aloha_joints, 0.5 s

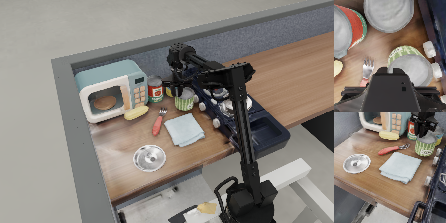R joints -4 34 -18 0 71 18, 421 -36 75, 0 0 -100, -41 -91 0, 7. Camera -145 265 621, 64 -30 -71, -43 -90 0
[-0.075, 0.600, -0.315, -0.002, 1.243, 0.307, 0.13]

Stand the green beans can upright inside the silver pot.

[-0.071, 0.578, -0.315, 0.000, 1.247, 0.320, 0.00]
